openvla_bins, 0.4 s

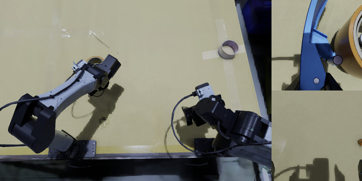R 225 53 750, -22 -28 94, 93 -36 11, 97. L -201 -36 879, -41 -3 91, 66 -70 27, 24. Camera 892, -2 -33 -94

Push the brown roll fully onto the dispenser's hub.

128 128 128 128 128 128 255 104 129 129 127 109 73 0
